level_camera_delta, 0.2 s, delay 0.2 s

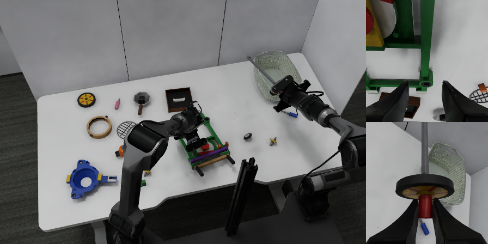R 360 1034 877, -15 59 79, 75 -46 48, 16. L -4 1152 778, -16 92 36, -91 1 -42, 39. Camera 1231, 0 81 58, 100 0 0

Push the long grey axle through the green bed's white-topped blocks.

R500500500500500500484 L502506497499502501499
